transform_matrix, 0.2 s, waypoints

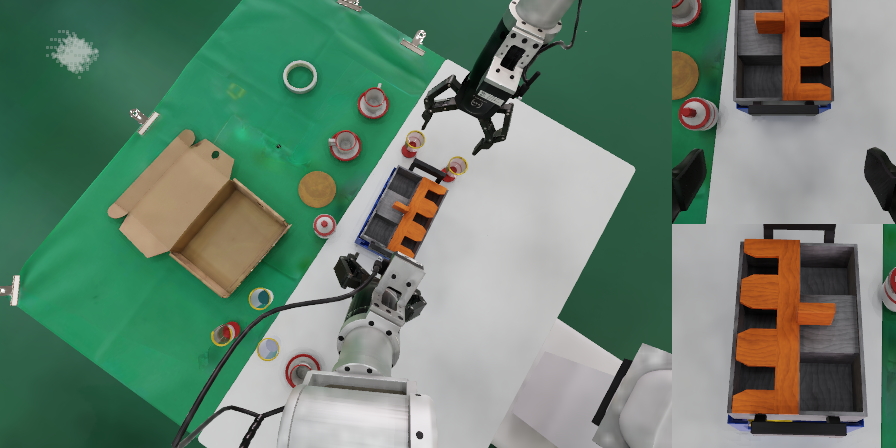R 362 -257 255, -3 34 -94, 100 10 0, 102. L 334 26 250, 4 -42 -91, -100 -10 0, 104. Camera 402 84 886, 8 -13 -99, -83 -55 0
right matrix: -0.091 0.995 -0.032 0.362 0.935 0.096 0.341 -0.257 0.343 0.001 -0.939 0.255; gripper: 0.102
left matrix: 0.086 -0.995 0.040 0.334 -0.901 -0.095 -0.423 0.026 0.425 0.000 -0.905 0.250; gripper: 0.104

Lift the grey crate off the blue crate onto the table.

right matrix: -0.093 0.995 -0.033 0.361 0.935 0.098 0.341 -0.251 0.342 0.001 -0.940 0.238; gripper: 0.101
left matrix: 0.087 -0.995 0.041 0.335 -0.901 -0.096 -0.423 0.018 0.425 0.000 -0.905 0.234; gripper: 0.103
